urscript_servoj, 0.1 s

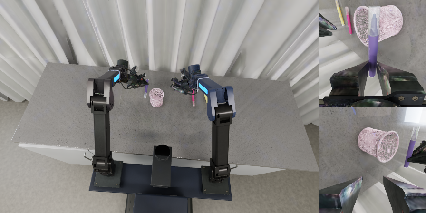R joints 12 131 91 -23 -36 27, 483 -51 144, 24 63 -74, 3 76 65, 40. L joints -1 140 101 -32 44 -15, 510 119 134, 23 -71 -67, -1 68 -73, 14. Camera -88 9 1015, 45 2 -89, 5 -100 1
servoj([0.2053, 2.2895, 1.5933, -0.4095, -0.6241, 0.4633]) # right
rq_move(135) # right
servoj([-0.0188, 2.4431, 1.7611, -0.5636, 0.7616, -0.2581]) # left
rq_move(212) # left

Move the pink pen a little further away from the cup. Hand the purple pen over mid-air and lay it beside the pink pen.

servoj([0.2424, 2.2636, 1.5376, -0.2610, -0.7167, 0.5867]) # right
rq_move(133) # right
servoj([-0.0415, 2.4271, 1.7247, -0.4622, 0.8532, -0.3539]) # left
rq_move(255) # left
